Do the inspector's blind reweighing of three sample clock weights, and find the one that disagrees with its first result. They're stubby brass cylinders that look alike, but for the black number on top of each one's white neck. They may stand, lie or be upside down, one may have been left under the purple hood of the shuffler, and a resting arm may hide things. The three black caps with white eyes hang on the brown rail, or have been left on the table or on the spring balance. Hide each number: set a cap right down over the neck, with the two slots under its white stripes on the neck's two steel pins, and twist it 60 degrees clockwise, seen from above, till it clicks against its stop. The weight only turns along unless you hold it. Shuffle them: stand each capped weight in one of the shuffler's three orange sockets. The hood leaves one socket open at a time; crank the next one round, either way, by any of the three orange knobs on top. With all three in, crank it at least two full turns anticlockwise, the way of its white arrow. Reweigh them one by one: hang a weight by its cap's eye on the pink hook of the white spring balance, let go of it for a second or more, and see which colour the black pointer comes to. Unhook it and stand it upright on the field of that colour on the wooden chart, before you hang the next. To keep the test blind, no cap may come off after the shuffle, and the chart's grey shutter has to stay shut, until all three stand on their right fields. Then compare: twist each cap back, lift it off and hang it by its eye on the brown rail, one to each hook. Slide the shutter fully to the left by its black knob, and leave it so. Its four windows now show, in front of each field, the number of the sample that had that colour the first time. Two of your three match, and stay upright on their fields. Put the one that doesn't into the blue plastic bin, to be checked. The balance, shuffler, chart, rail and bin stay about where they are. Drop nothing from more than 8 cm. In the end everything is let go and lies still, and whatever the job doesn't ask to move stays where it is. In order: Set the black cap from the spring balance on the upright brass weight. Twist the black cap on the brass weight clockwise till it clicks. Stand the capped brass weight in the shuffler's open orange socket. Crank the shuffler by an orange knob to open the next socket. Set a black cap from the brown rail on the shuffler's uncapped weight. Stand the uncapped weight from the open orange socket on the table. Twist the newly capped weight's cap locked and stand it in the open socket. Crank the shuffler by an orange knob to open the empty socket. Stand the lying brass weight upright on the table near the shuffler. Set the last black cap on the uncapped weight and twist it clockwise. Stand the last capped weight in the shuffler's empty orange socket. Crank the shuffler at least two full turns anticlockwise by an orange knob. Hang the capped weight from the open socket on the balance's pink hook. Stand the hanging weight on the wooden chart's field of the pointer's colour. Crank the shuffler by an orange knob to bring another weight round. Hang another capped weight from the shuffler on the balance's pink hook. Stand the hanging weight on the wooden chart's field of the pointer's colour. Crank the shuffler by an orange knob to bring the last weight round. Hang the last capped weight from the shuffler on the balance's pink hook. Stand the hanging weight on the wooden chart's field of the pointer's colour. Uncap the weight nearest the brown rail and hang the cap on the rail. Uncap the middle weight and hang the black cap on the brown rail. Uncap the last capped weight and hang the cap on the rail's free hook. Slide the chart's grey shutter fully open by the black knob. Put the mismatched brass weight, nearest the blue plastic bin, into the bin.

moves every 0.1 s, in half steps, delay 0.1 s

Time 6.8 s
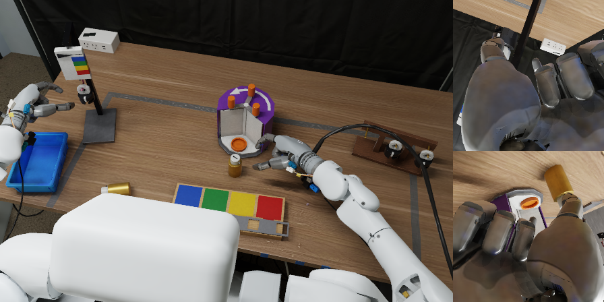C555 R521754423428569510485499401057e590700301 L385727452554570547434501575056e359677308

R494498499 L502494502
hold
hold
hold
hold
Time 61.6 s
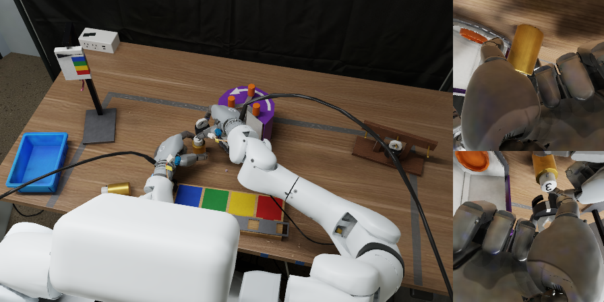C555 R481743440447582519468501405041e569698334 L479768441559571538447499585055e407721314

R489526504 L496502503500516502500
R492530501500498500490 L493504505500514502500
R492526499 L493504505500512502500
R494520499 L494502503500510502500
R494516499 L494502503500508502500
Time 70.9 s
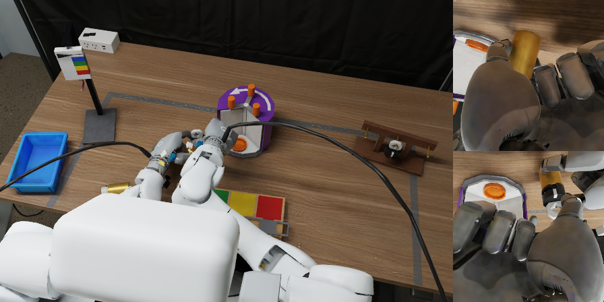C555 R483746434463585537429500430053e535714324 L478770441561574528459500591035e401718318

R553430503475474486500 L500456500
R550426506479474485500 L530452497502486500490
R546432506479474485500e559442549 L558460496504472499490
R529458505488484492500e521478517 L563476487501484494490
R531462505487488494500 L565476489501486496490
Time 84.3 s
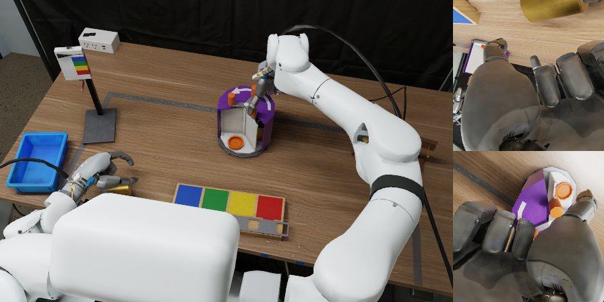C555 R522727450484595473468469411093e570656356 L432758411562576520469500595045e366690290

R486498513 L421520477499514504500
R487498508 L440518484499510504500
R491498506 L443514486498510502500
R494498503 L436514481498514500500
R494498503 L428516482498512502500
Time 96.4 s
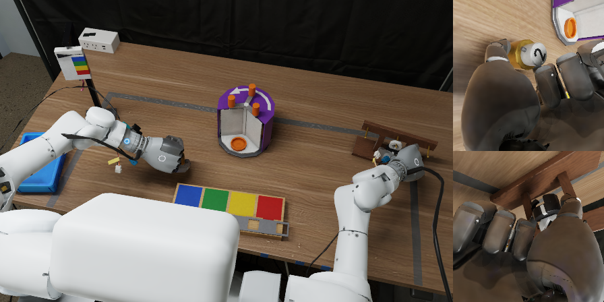C555 R620756431498572570400499498053e558720303 L463765430529565570594495466037e379684350

hold
R500500500500500500460 L502498500500500500527
R500500500500500500460 L502498500500500500527
R500500500500500500464 L500500500500500500522
R500500500500500500464 L498502500500500500505
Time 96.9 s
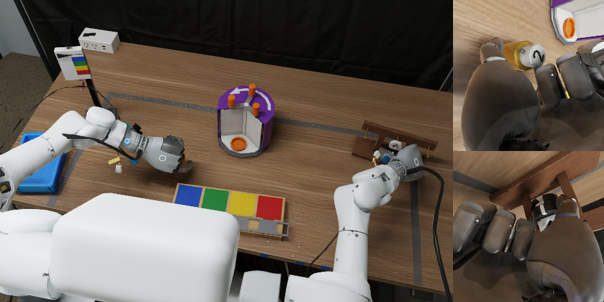C555 R620756431498572570400499498040e558720303 L463764430529565570594495466057e379683350

R500500500500500500464
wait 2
L498502500490488504500
L498502500481476505500
R500492498 L504496501481472505500
R499484496 L504496501481472505500
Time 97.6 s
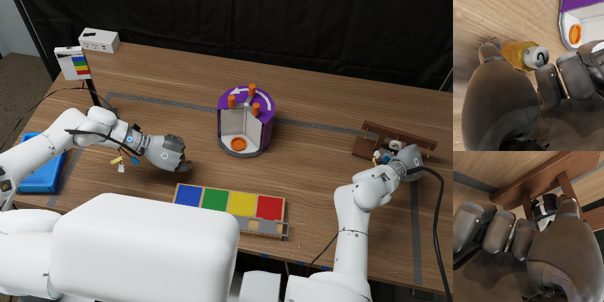C555 R620755431498572570400499498040e558720303 L462765430519572567597495478059e379683350

R496486490 L506496499478474504500
R495490485 L504496501478474502500
R492490477 L501496506480472501500
R491484473 L499496506480470499500
R488484468 L500498502477470498500
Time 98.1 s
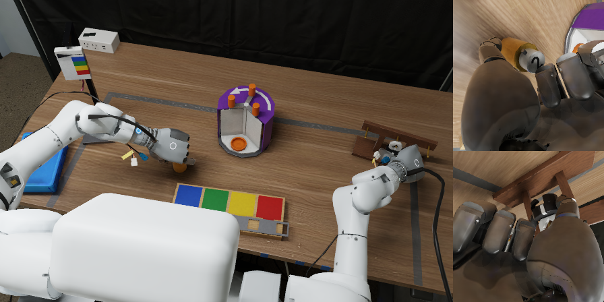C555 R618752427498572570400499498040e558721299 L462765430501585553600495505059e382685353

R485490462 L498502500477472498500
R463496460500490500490 L498502502481476497500
R445494463500482500490 L498502502485480496500
R437496462500480498490 L498502500487482496500
R457498475500486498490 L498504500492488499500
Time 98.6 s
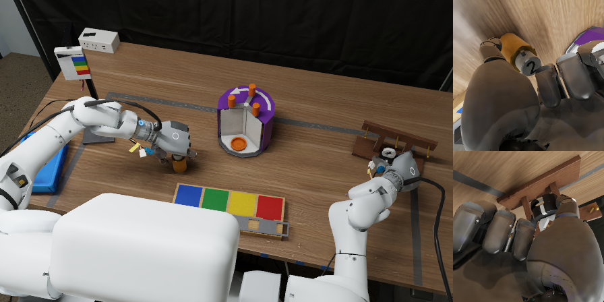C555 R610749419493571570400499491040e558722288 L462765430494593537596496528059e385688353

R453500486500484500490 L500504500491488497500
R440492494500478500490 L502502498487484496500
R428492492500474500490 L498504498485482496500
R452496494500482500490 L500502500491488497500
R453498496498484500490 L500502500493488495500
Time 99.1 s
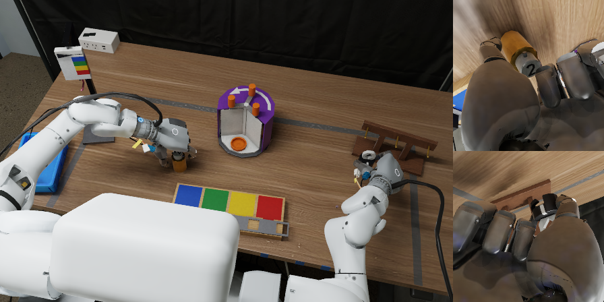C555 R595748416481571568404499474040e559721278 L462765430492596527592497540059e386690353

R441494500500478498490 L502502500489482494500
R427490502500472498490 L498504500487480494500
R455498500500484500490 L498504500491488495500
R456496502500484500490 L498504500491488495500
R440494502500478500490e524488488 L502502500489484494500
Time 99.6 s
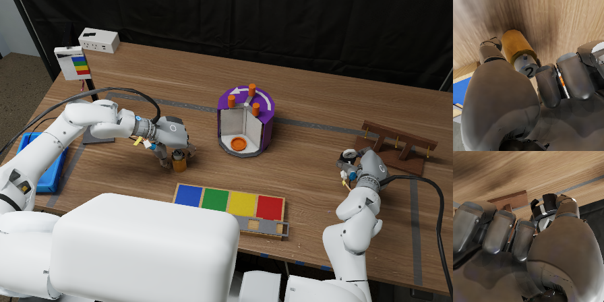C555 R582746416470571564409499458040e562720274 L462765429493598517585497552059e386691351

R427492502500474500490e527488489 L500504500488480492500
R455496500500484498490 L500504498493488495500
R453496500500484498490 L497506496493488495500
R440494502500478500490 L500502498488484492500
R425492503500472500490 L500504498488480492500
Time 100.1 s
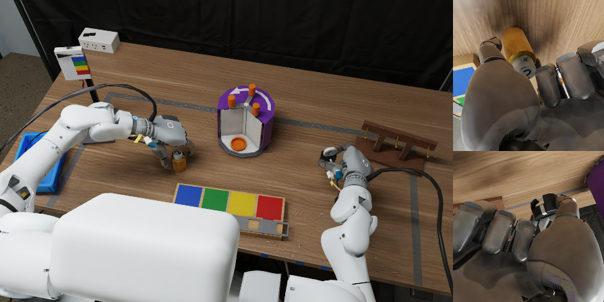C555 R567745417459571557418499442040e566718272 L462765429498600508577497563059e386693349

R456496502500484500490 L500504500493488495500
R456494502500484500490 L501504496493490493500e492500491
R440490504500478500490 L502500498490484490500
R428488506500474498490 L495506497490480492500
R456492504502484498490 L499508494493488495500
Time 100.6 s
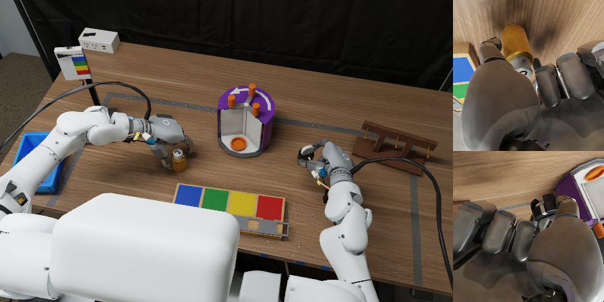C555 R552744417449571548431499428040e569717273 L462765430505600500567497574059e385695346

R454492504502482500490 L499506494493490493500
R440492504500478500490 L500502498492484489500
R430492504500474500490 L498504498490480490500
R456494504500484500490 L501504496493488493500
R458496505500484498490 L501504496495488493500
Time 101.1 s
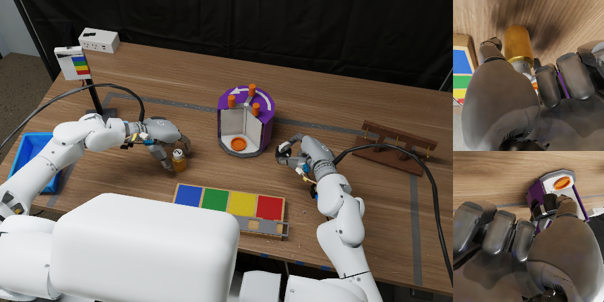C555 R537741418441571539445499417040e572716277 L462766429513599494556498583059e383697342

R444496506500478498490 L504502497494484489500
R430492506500474500490 L501504496492482487500
R458496503500484500490 L503502495494488491500
R456494504500484500490e515492526 L503502495497488492500
R442496504500478498490e514492536 L506500497496484489500
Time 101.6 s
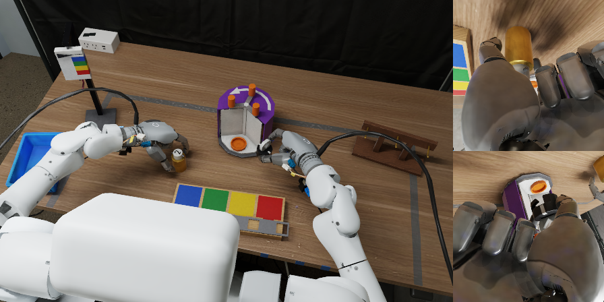C555 R524740419435571528460499409040e573715283 L462767429521597491545498589060e382699337

R430492506502474498490 L503504495493482485500
R456494506500484500490 L501504496494488491500
R456496506500484500490 L501504496496488490500
R442494506500478500490 L504500497496484487500
R430490504500474500490 L503504493494482487500
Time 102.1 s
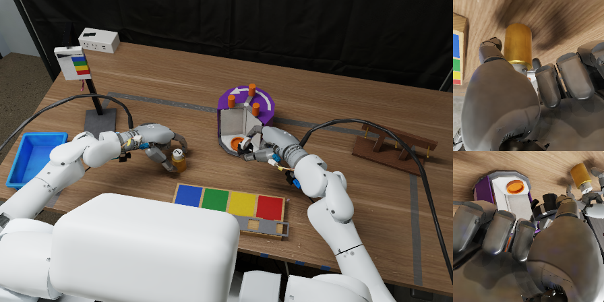C555 R510739419431571516477499403040e575714291 L462767429532594491532498595060e382702332

R456492506502484500490 L503504495497488492500
R463494507502486500490 L503502495499490492500
R460498505500486498490 L504500497498488490500
R460496505500486500490 L504502497496490490500
R468496504500488500490 L504502497499492492500
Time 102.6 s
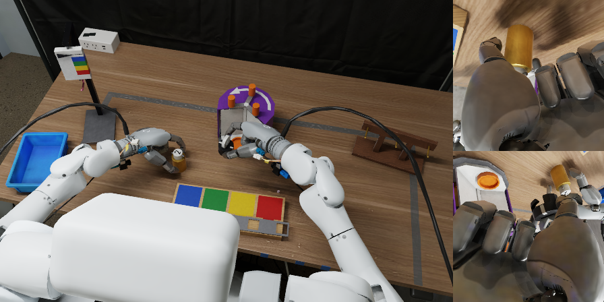C555 R498737420430571506492500400040e573714300 L462768428541591493521499598060e382705326

R476498504500490500490 L502500500499492494500
R480496503500492500490 L501502496499494496500
R484498503 L504498497499496496500
R484498503500496500490 L502498500499496496500
R490500502
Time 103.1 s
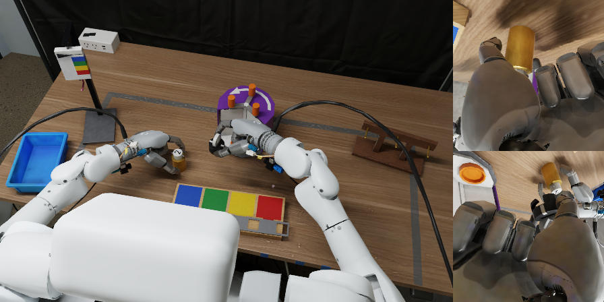C555 R492736420429571501499500400040e572713305 L462768428545589494516499599060e383706323

L502502498498486488500
L504504497497474480500
L505510491496470476500
L505508491498472476500
L503508493500470478500
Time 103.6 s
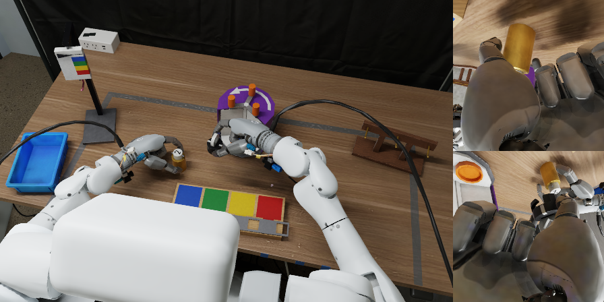C555 R491736420429571500500500400040e572713306 L463768429557582502498499600060e385710316

L503510493500470478500
L505508491500484486500
L501504494499494494500
hold
hold
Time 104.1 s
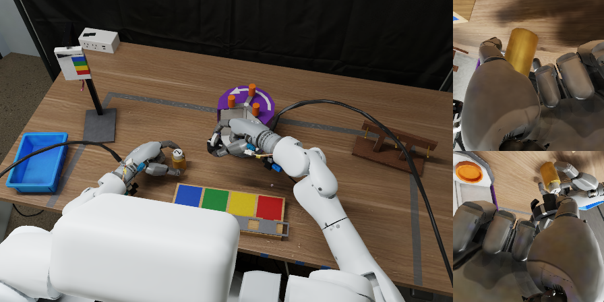C555 R491736420429571500500500400040e571713306 L463770428565575512482500598060e389714308

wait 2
R471506509500496500490 L504500499500492500500
R444514516500492500490 L504502499500486500500
R438514515502492500490 L510502496500486500500
R440514517502492500490 L507502495500494500500
R434516520500492500490 L507500495
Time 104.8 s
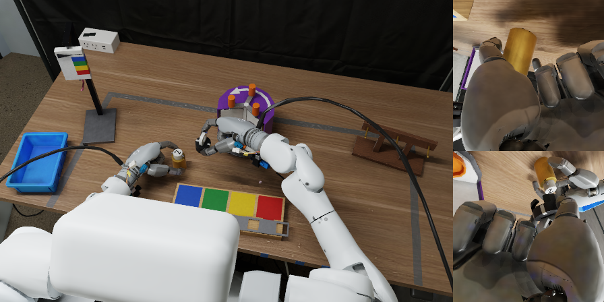C555 R482739423430571497504501400040e567713311 L463770428564575518473499596060e392716305

R440514519500492500490
R446514516502494502490
R452516514502494500490
R457518510
R466512512500496500490
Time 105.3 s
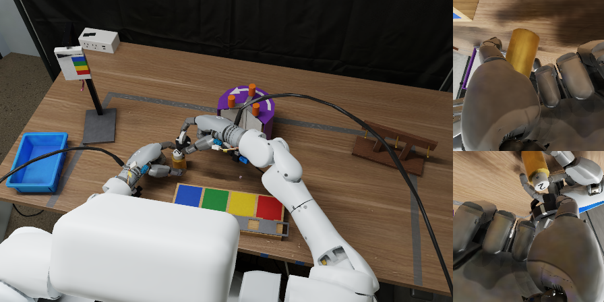C555 R468742427430571494510501401040e559713320 L464770428564574518473500596060e392716304

R481508507
R492512503
R498518502
R498520500
R498516500
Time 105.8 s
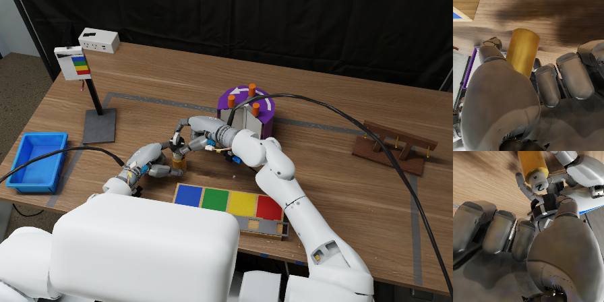C555 R464746428430571493512501401040e557713322 L464770428564574518473499596060e392716304

R496514501
R496516501
R498516500
R498510502
R500504502
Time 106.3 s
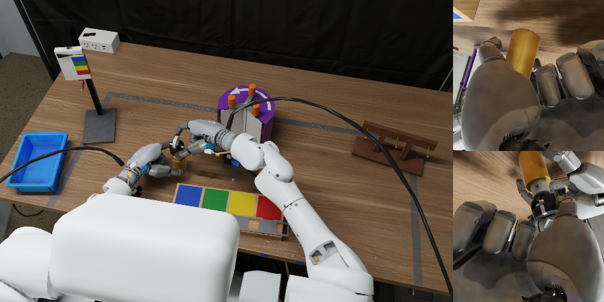C555 R463750428430571493512501401040e556713322 L464770428564574518473499596060e392716304

hold
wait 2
R502502500 L498498498
R502504498502504500490 L496498499
R502512498
R499520496
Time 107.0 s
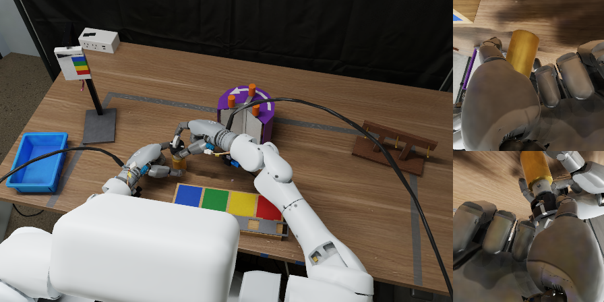C555 R463750429430571494510502401040e556713322 L464770428564575518474499596060e392716304

R502516498
R502516498
R500516498
R500520498
R500520498
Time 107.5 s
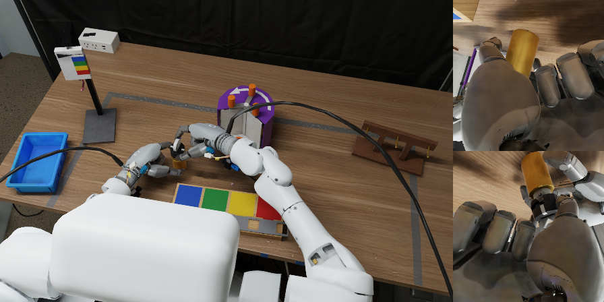C555 R464753428430571495510503401040e555713321 L463770428564575518473499596060e392716304

R500518498
R500514498
R500508498
R500504498
hold
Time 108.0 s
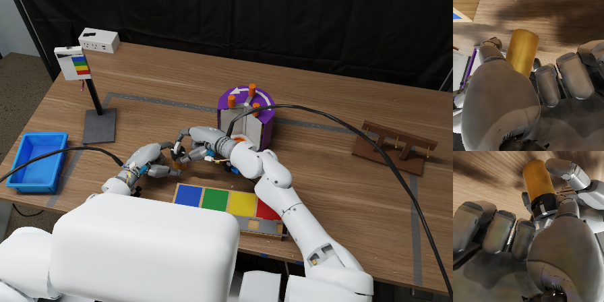C555 R464756428430571495510502401040e555714321 L463770428564575518473499596060e392716304

hold
L500500500500500500460
L502500500500500500460
L500500500500500500465
L500500500500500500465
L500500500500498500465
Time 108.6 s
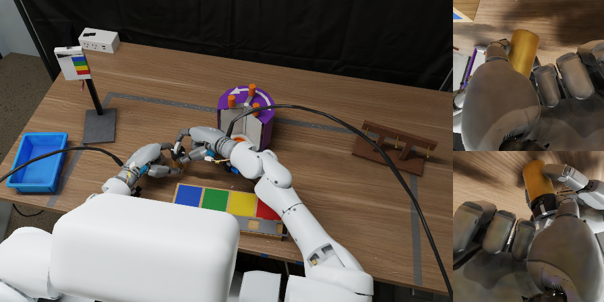C555 R464756428430571495510502401040e555714321 L464770428564575518474499596037e392716304

hold
hold
R500500500500516500490 L502500500500484500490
R500500500500534500490 L502500500500466500490
R497500494498540502490 L505500495500460498490
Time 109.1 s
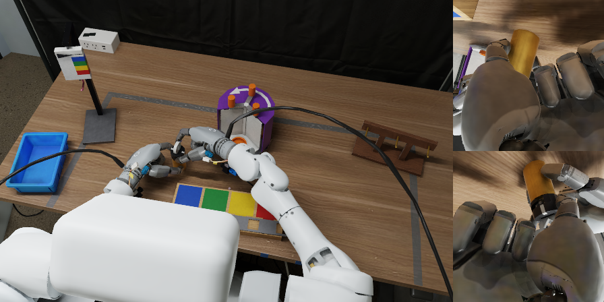C555 R463756429430571500502503400040e553715318 L463770428562575524465499594037e395717301

R499500494498540502490 L507500493500460498490
R501500494500542502490 L507500493500460498490
R499500494500542500490 L507500493499460496490
R499500496498542500490 L509500494500460498490
R501502496498540502490 L510500496498458498490
